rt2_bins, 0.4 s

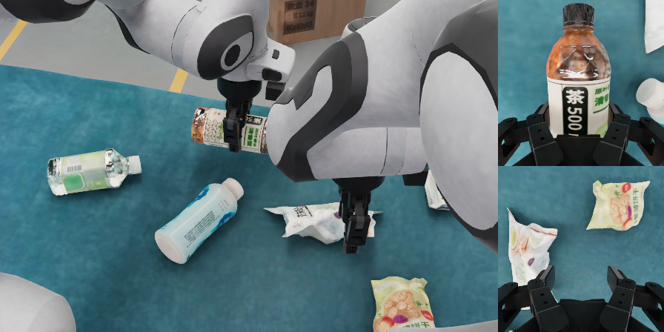R 329 -125 126, -11 -3 -99, -98 -14 11, 63. L 545 77 72, -1 1 -100, -100 5 1, 62. Camera -179 -65 829, 65 11 -76, 17 -99 0

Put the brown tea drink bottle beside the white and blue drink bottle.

0 185 147 136 134 108 122 1 124 163 100 128 128 128 188
